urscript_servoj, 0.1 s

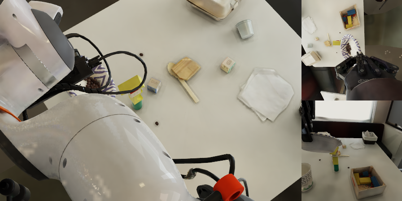R joints 17 7 19 -113 -12 117 11, 488 306 287, 6 -13 -99, -50 85 -15, 9. Camera 119 95 1125, 37 2 -93, 5 -100 0
servoj([0.2896, 0.1267, 0.3400, -1.9640, -0.2125, 2.0494, 0.1903])
rq_move(228)

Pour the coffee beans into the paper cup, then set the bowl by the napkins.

servoj([0.2884, 0.2792, 0.3563, -1.8031, -0.1179, 2.0669, 0.1228])
rq_move(229)
